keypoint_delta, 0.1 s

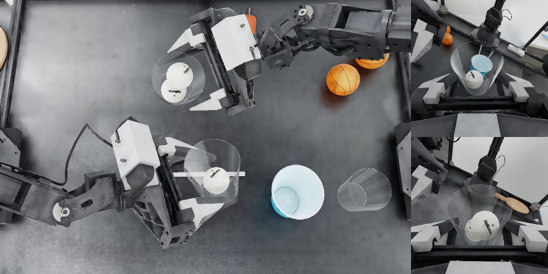R -56 579 251, -88 42 -22, -36 -29 89, 67. L 13 582 108, 89 39 23, 36 -29 -89, 67. Camera 809, -1 96 28, 100 1 0

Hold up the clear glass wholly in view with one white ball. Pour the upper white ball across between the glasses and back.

R504500492491504522498481504 L497502512502484494509507477
